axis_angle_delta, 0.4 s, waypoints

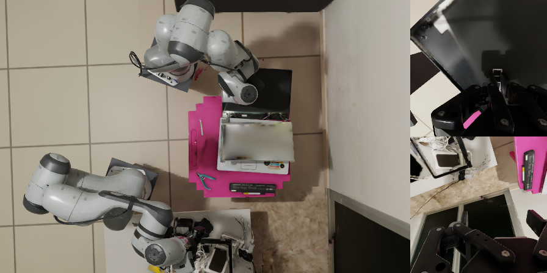R 345 -361 393, 47 2 -88, 0 100 2, 87. L 289 270 42, -9 7 -99, 93 -36 -11, 13. Camera 183 36 2012, 2 0 -100, 94 33 2

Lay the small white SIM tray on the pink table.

left position: -1.8 -2.9 7.6; rotation: 0.35 0.04 0.94 4.6; gripper: 0.0
